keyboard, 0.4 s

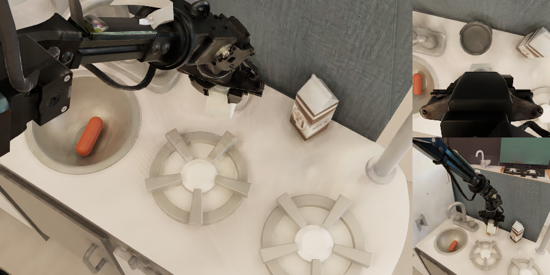R 18 585 343, 9 97 24, 94 0 -33, 29. Camera 724, 0 90 43, 100 0 0

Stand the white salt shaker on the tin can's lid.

> d9 f3 w33 i1 l1 x29
